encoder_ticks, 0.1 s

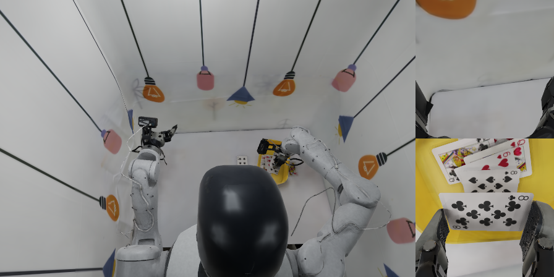R joints -4 -41 -8 -75 -16 -35 63, 470 -296 91, 2 13 -99, 91 -42 -4, 78. L joints 72 -83 -93 -118 76 -5 -53, 556 246 339, 95 -14 -26, -14 -99 2, 120. Camera 15 35 1258, 45 1 -89, -2 -100 -2
2007,1585,1958,1196,1867,1646,2763,78,2866,1102,988,702,2907,1995,1439,120

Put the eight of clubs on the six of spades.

2014,1497,1974,1191,1858,1641,2816,76,2866,1102,988,702,2907,1995,1439,120
